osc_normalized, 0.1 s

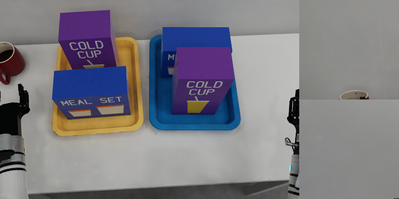R 342 -367 202, 93 -25 27, -23 -97 -9, 51. L 440 365 137, 98 19 -4, 18 -98 -5, 51. Camera 98 24 772, 42 -3 -91, -7 -100 0

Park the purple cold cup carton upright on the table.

[0.028, 0.016, 0.004, -0.072, 0.076, 0.024, -0.62, 0.010, -0.064, 0.055, 0.051, 0.062, -0.053, -0.61]
